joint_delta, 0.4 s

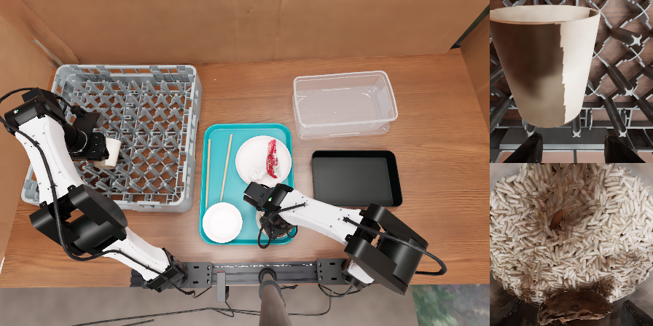R joints 55 98 51 -53 -4 27, 130 -56 38, -14 -7 -99, 46 -89 0, 53. L joints 33 112 107 -83 2 34, 323 448 189, 4 -2 -100, -5 -100 2, 37. Camera 38 30 914, 32 2 -95, -3 -100 -3

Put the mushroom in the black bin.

R500502498502500500499 L422367336576518430487
